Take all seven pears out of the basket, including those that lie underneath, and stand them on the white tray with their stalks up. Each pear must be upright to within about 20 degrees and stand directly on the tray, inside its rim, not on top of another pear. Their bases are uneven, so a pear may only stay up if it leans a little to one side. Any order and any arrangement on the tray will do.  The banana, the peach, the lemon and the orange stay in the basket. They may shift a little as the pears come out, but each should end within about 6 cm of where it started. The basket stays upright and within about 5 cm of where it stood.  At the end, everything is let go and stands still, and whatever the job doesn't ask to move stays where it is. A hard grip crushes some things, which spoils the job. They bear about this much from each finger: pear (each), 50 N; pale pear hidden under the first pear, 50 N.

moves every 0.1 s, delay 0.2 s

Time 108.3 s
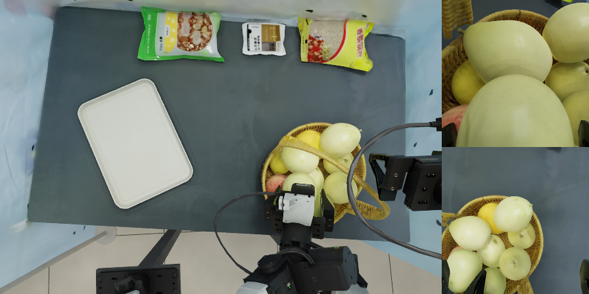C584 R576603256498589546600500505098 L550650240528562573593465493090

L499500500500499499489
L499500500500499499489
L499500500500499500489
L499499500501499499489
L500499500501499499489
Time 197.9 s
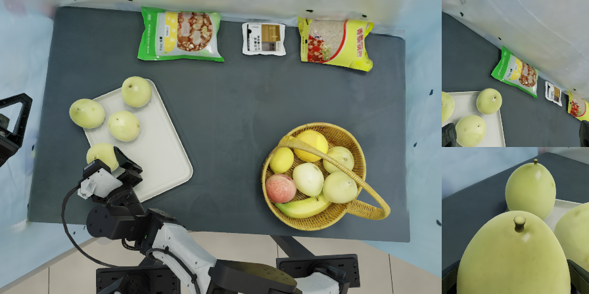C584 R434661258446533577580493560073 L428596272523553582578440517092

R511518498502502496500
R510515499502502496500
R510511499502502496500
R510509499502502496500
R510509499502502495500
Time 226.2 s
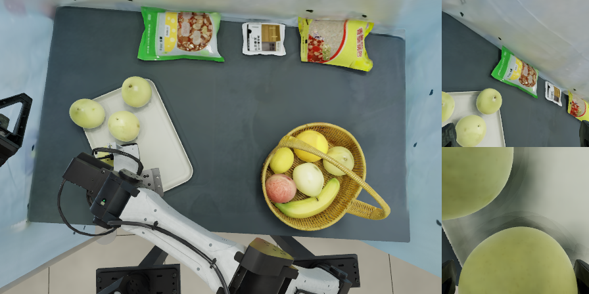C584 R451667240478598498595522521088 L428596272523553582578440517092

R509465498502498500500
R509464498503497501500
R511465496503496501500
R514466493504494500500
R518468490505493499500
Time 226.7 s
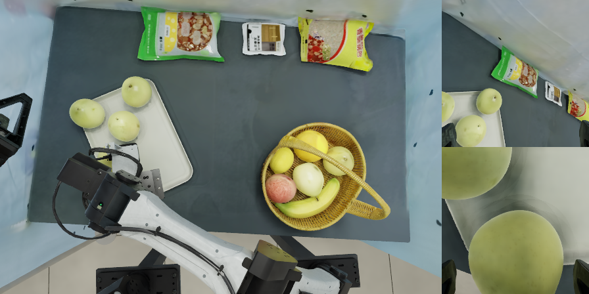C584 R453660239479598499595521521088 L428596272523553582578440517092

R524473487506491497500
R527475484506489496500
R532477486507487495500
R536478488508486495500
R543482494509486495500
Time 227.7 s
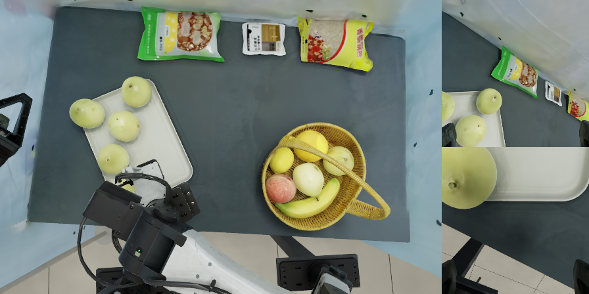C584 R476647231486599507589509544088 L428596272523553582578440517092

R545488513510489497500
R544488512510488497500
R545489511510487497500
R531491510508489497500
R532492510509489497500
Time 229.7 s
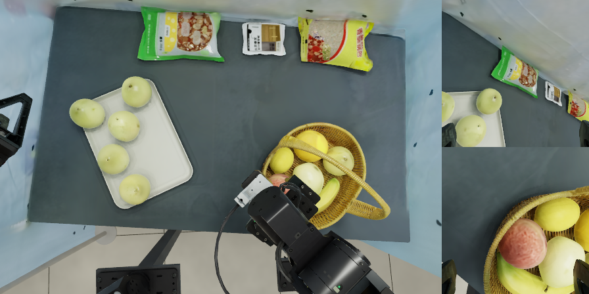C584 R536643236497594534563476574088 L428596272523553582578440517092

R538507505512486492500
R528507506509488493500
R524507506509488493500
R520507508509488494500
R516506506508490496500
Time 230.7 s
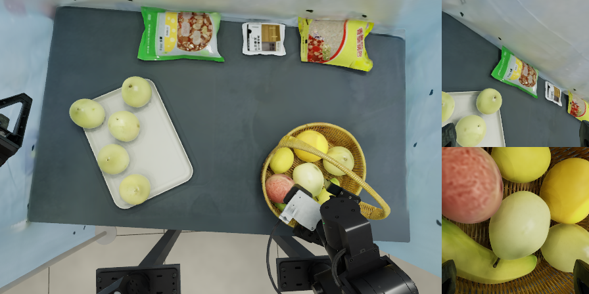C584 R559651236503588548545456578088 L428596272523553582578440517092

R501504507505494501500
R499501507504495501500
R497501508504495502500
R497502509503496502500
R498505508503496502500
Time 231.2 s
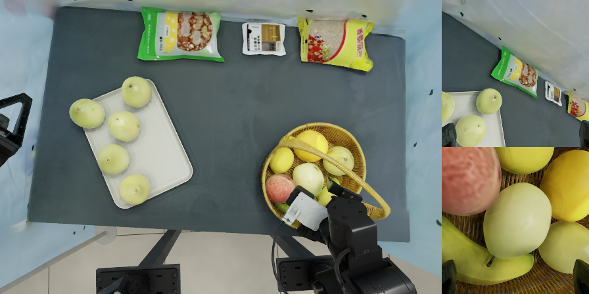C584 R561653237503587550542453578088 L428596272523553582578440517092

R497504508503496502500
R496502507503497502500
R495499507503497503500
R495498507503497503500
R495499506502497503500
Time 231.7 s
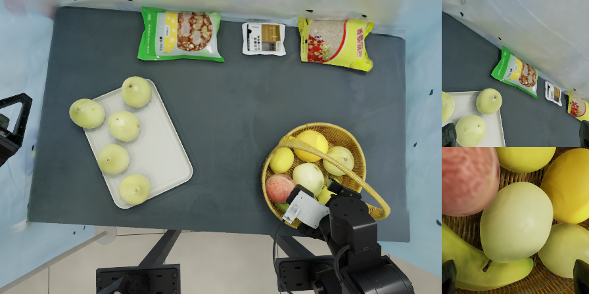C584 R562655238503586551541452578088 L428596272523553582578440517092

R495499505502497502500
R495499504502498502500
R496499503
R497499502
R498500501
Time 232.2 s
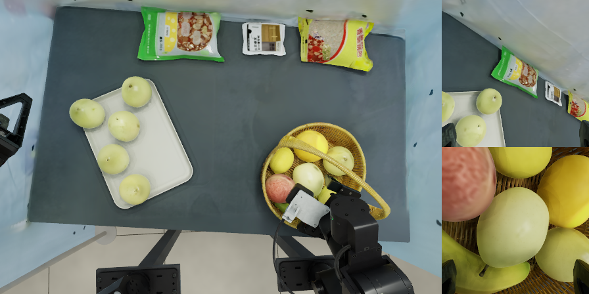C584 R561655238502585552540452578088 L428596272523553582578440517092

hold
hold
hold
hold
R499508505
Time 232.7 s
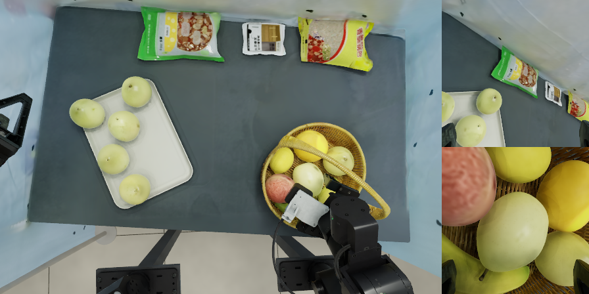C584 R561655239500585553540452578088 L428596272523553582578440517092

R497517510
R497515510
R498515512
R498510514
R498510514
R499510512
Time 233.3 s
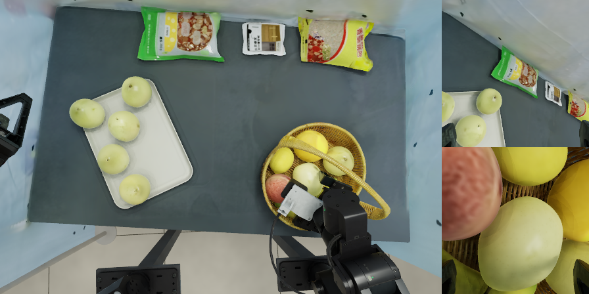C584 R560661242501586552540452579088 L428596272523553582578440517092

R500510509
R500508509
R500506509
R500507507
R501508506
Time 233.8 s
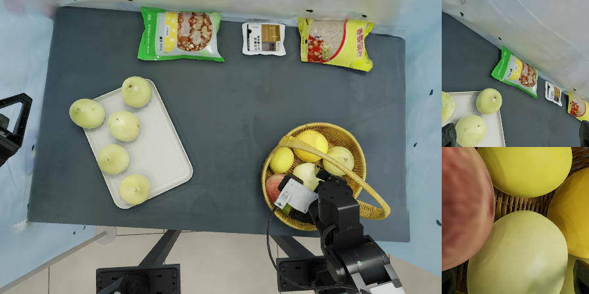C584 R560665245501585552540452578088 L428596272523553582578440517092

R501507504
R501506502
R500505500
R500504499
R500504499
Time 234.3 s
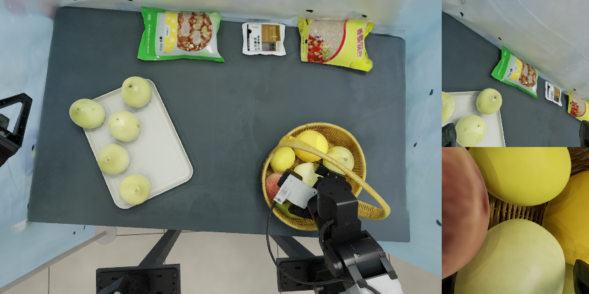C584 R560666247501584554539450577088 L428596272523553582578440517092

R500504499
R500503499
R500503498
R500502498
R499502498
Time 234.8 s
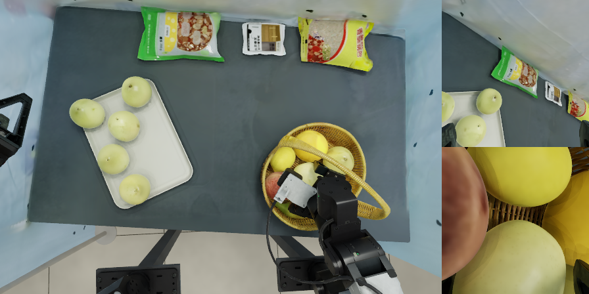C584 R560666247501584554540450577088 L428596272523553582578440517092

R499502498
R500502498
R500502498
R500502498
R500502498
R500502498
R500501498
R500501498499500501495
R500501498499500501495
R500501498499500500489
R500500499499500499489
R501499500500500499489
R501500499499500499489
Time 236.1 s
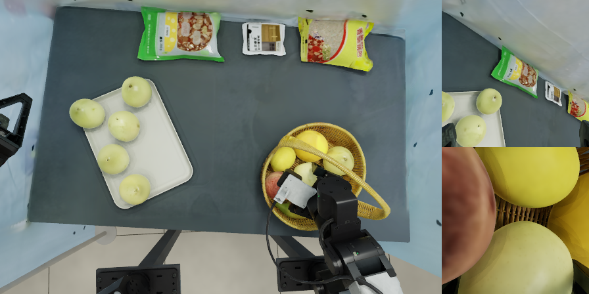C584 R560667247500585553540451578076 L428596272523553582578440517092

R501500499499500499495
R500500499499500499495
R501500499499500499495
R501499500499500500505
hold
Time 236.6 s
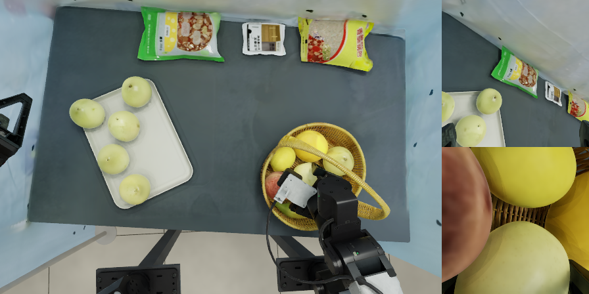C584 R560667247500585553540451578076 L428596272523553582578440517092

hold
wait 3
R503492498501503498500
R505485496501505497500
R507479494502508496500
R508474496504510496500
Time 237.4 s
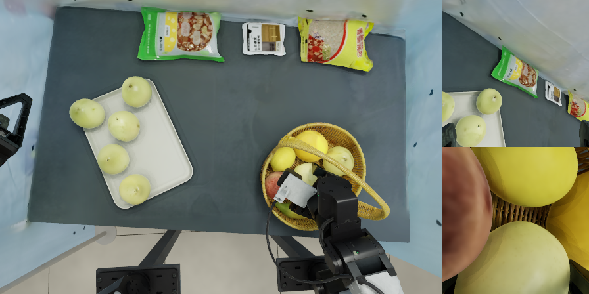C584 R560667245501586551540454579076 L428596272523553582578440517092

R508469500507512495500
R509468503508513495500
R509467504509514495500
R508465506510514496500
R506462507511515497500
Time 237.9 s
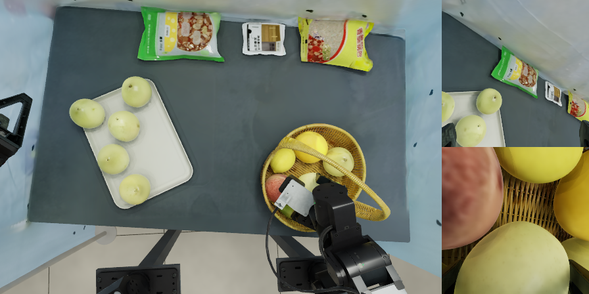C584 R561663239509589545545456578076 L428596272523553582578440517092

R504460508511515497500
R501458506511515498500
R499457504510516499500
R494457502508517501500
R489459499507519503500
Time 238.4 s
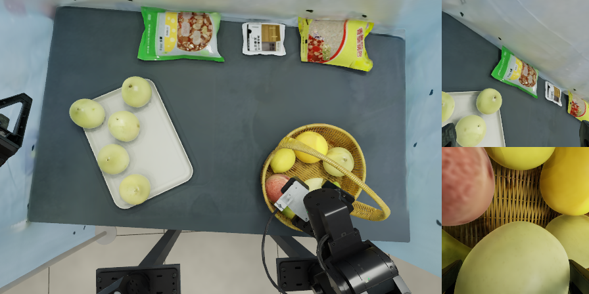C584 R559652236516589543553456572076 L428596272523553582578440517092

R481463497505520506500
R476467495503522508500
R471472495501524510500
R466477495499525512500
R474483498501520511500
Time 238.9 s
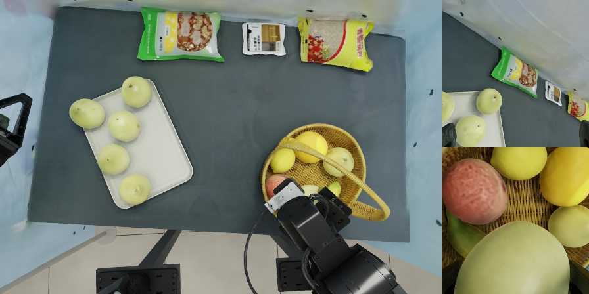C584 R548641233516592535569464563076 L428596272523553582578440517092

R472487501499521512500
R468488503498522513500
R458489511496523515500
R454491515496523517500
R455494520496524518500
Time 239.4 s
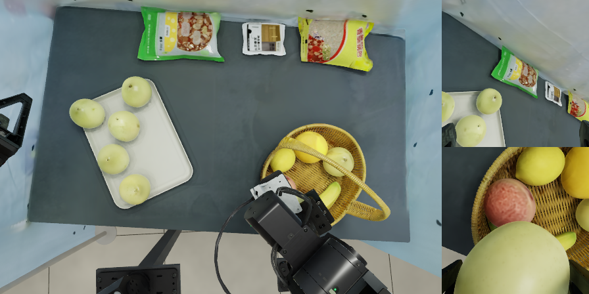C584 R538639232513597523584477549076 L428596272523553582578440517092

R456496524495524518500
R456498527495524518500
R455500531495524518500
R454502531496524519500
R452502532496524520500
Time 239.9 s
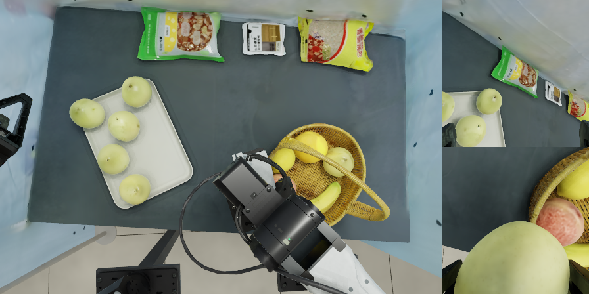C584 R523641238502600507597496526076 L428596272523553582578440517092

R450503531496523520500
R449503531495523520500
R447504531495523520500
R447504531494523520500
R460499526497518516500
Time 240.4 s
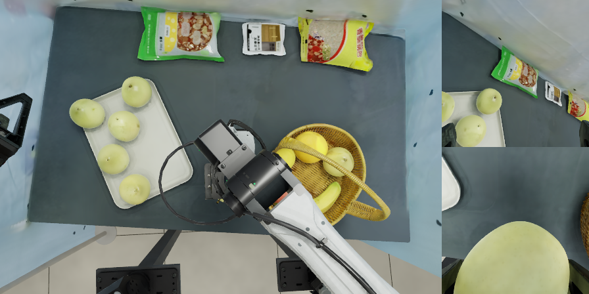C584 R507646246486599494599514498076 L428596272523553582578440517092

R460498527497518516500
R457498528496518517500
R462496526498515515500
R459499528498516516500
R457498529496518517500
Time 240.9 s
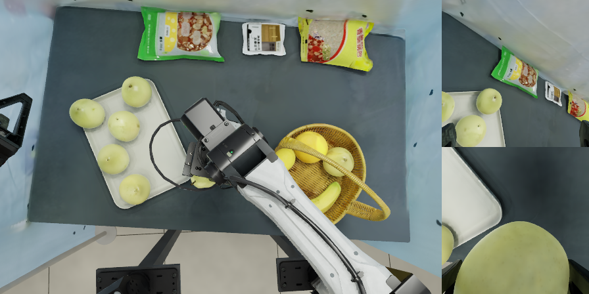C584 R494651253471595487593525473076 L428596272523553582578440517092

R462495527498515515500
R458496531498516517500
R455495532497518518500
R461493529498515516500
R459493531498515516500
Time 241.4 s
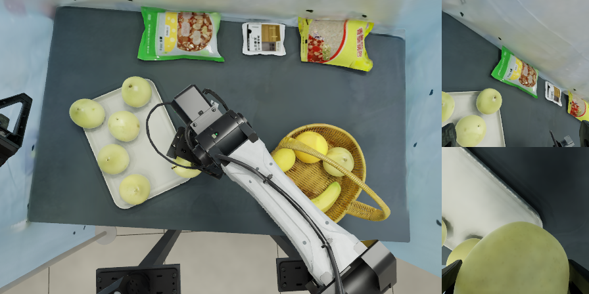C584 R484655258459590485583530453076 L428596272523553582578440517092

R459492530497515516500
R464490527499513515500
R465491526499512515500
R468491524499511514500
R469490524500510514500
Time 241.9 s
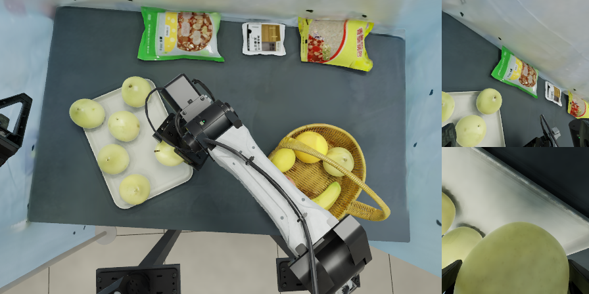C584 R476657263450585485573532439076 L428596272523553582578440517092

R471490522501509513500
R473489520502507513500
R474489520503506512500
R476488518503504511500
R478489517504503511500
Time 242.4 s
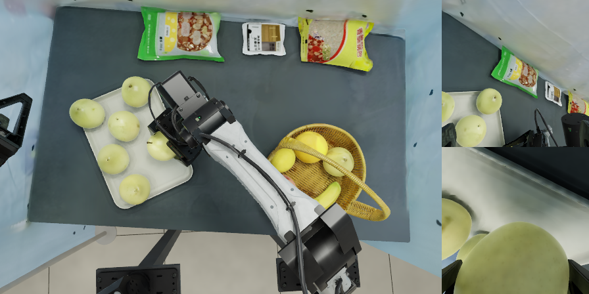C584 R470660267444582485564531430076 L428596272523553582578440517092

R479490516504503511500
R480491515505502510500
R481493514504502510500
R483493513504501509500
R485491512505501508500
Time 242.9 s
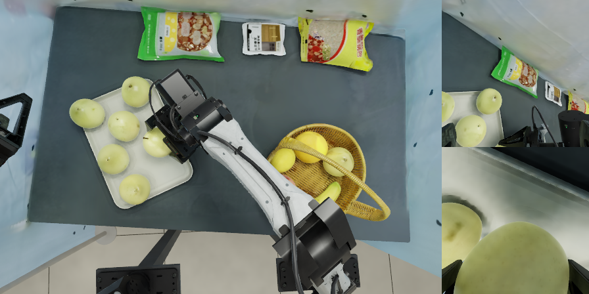C584 R468661268441580486561532428076 L428596272523553582578440517092

R486490511505501508500
R486489511505500508500
R486489510505500508500
R487489510505500508500
R488490510505500507500
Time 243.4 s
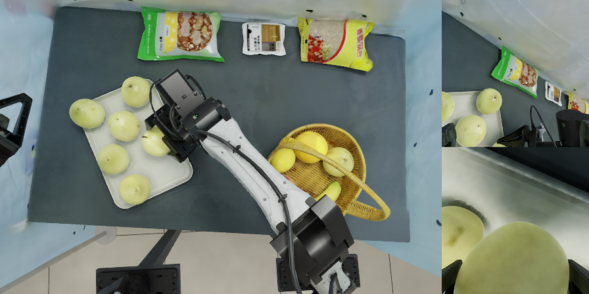C584 R467661269440579487560533427076 L428596272523553582578440517092

R490492508504500505500
R493493506503500504500
R496495504502500502500
R497496502
R498497501
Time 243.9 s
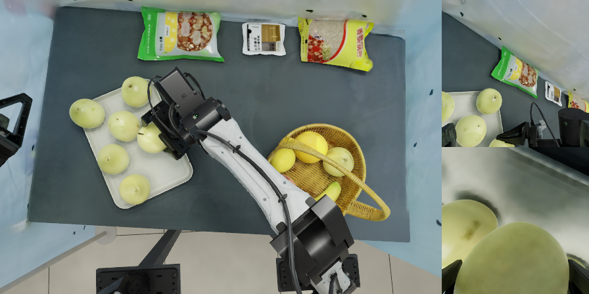C584 R465660271436576489558538428076 L428596272523553582578440517092

R499498501
R499498501
hold
hold
hold
